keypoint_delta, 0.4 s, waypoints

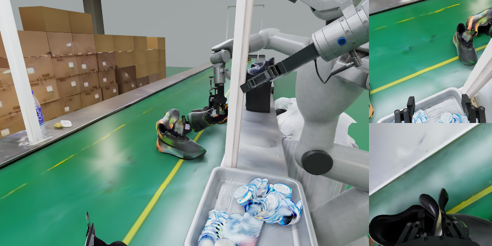R 177 322 1059, 4 98 -18, -74 -9 -67, 23. L 156 86 490, -63 57 53, 65 0 76, 70. Camera 463, 0 34 94, 100 0 0

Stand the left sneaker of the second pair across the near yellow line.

R485469524493488446525490480
